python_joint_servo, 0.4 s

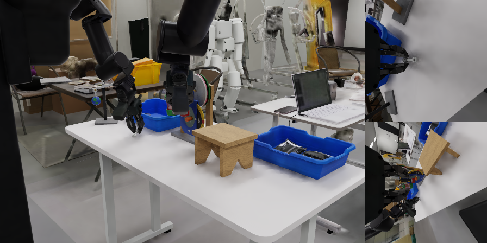R joints -96 -74 146 -125 118 4 14, 348 -165 242, 50 58 -64, -75 66 0, 40. L joints -74 20 -144 -79 -13 35 -32, 445 235 23, 37 24 -90, -53 84 0, 21. Camera -436 -1059 540, 64 71 -30, 75 -67 -1
right.servo_j([-1.671, -1.288, 2.550, -2.184, 2.063, 0.066, 0.248])
right.gripper.move(0.040)
left.servo_j([-1.287, 0.349, -2.517, -1.377, -0.234, 0.602, -0.564])
left.gripper.move(0.021)

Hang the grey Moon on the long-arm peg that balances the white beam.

left.servo_j([-1.502, 0.369, -2.615, -1.530, -0.289, 0.455, -0.689])
left.gripper.move(0.000)
